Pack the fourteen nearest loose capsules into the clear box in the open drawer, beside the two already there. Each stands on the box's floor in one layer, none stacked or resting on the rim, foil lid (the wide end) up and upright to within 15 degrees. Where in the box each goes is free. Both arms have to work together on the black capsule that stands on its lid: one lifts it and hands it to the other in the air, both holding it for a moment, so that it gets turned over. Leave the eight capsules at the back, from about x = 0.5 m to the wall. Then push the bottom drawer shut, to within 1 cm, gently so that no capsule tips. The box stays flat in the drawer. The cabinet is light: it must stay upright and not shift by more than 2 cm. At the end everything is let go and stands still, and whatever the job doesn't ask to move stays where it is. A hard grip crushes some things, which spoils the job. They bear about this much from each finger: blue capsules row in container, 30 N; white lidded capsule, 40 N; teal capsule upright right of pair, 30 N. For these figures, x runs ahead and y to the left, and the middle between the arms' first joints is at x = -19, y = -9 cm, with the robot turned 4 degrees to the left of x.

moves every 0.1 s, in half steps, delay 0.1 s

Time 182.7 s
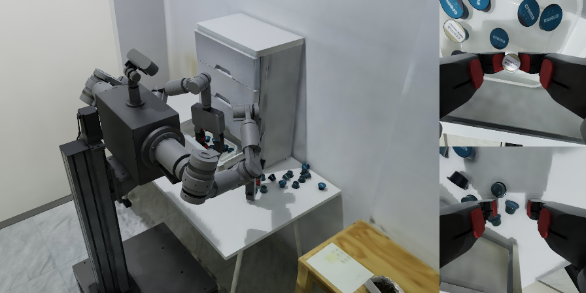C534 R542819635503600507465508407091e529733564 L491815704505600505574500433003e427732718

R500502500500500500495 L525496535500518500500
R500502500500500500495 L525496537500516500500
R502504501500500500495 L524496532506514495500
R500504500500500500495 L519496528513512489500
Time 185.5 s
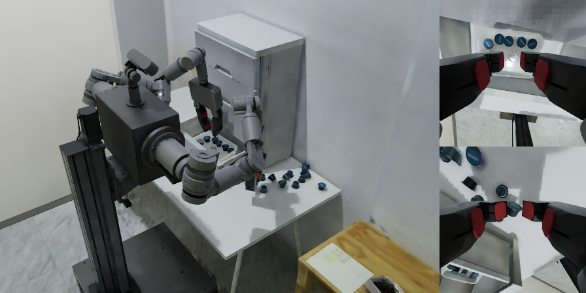C534 R543810635503600507465508407011e532727565 L491778709514598511564499424085e432716719

L471436496508522496523
L477452498505518496514
L485474497504510498505
L494488498
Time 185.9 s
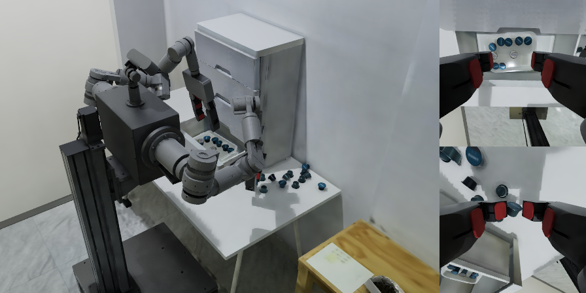C534 R542810635503600507465508407011e532727565 L487767709518597513555501416106e431710722

L497496500e492484514
Le491486516
hold
hold
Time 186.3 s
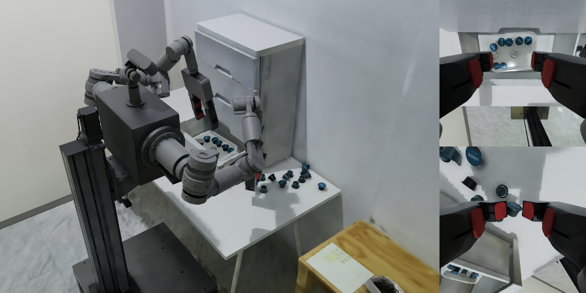C534 R542810635503600507465508407011e532727565 L486767708518597513554502416106e430708723

hold
R505492493 L503500495498500499500
R508484489 L505500489
R513472478502516504500 L512502476494500498500
R519464467504532508500 L519504467490500497500
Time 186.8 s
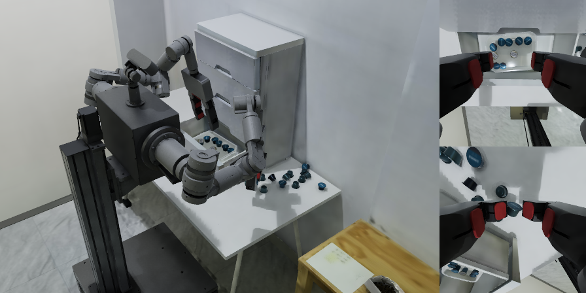C534 R543806633502600508461508408011e534727563 L487767707519597512555500416106e430708723

R513464468507560515500 L528506451485498494500
R503466475508584520500 L534506438483498493500
R493468483506596526500 L539506432480498493500e505508493
R492470487506600529500 L539508427480498493500e503512492
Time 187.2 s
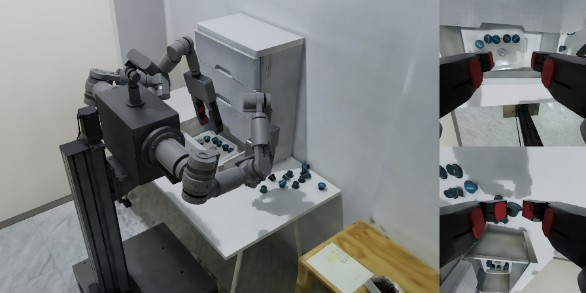C534 R544799628494599514418503443011e537729559 L494768695523597501555487418106e431711721

R491470489504602532500 L540508426479498495500
R489470487500600534500 L540508426477498494500
R488470489496598537500 L540506426479496492500
R490470490495598538500e514506480 L538504426480496493500
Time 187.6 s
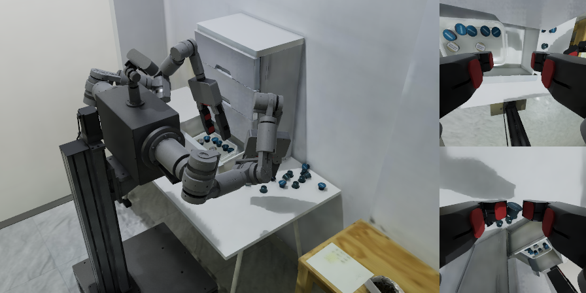C534 R542792625484596523403480514011e539733555 L502771680528595486556473422106e432715718

R490470490491598540500e519504477 L539498425479498495500
R491468489489596544500 L539494425479498495500
R488468489488596545500 L536490425482498494500
R488468489485594546500 L533484426482498494500
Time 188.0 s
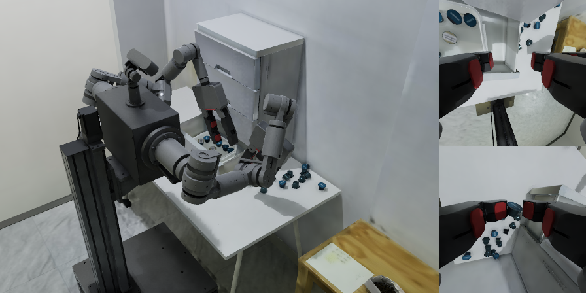C534 R540786623474591531447459574011e541734552 L510769664532591474556459428106e434719714

R490470490481592551500e517502476 L533480426482498494500
R490470490480590552500e523502467 L533480426482498494500
R491468489477588553500 L532482427485498494500e503500495
R488468489473586555500 L533486430485498494500e503496500
